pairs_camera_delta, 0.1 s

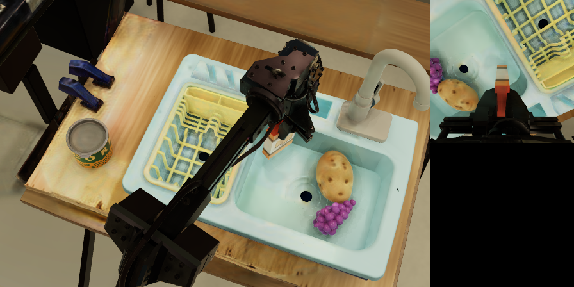R 94 -26 788, -2 46 89, -62 -70 36, 9. Camera 798, 0 -47 -89

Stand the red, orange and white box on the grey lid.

position x=-21 y=-21 z=-36 rotation rx=+0.5 ry=+1.3 rz=-0.1 grip=-3
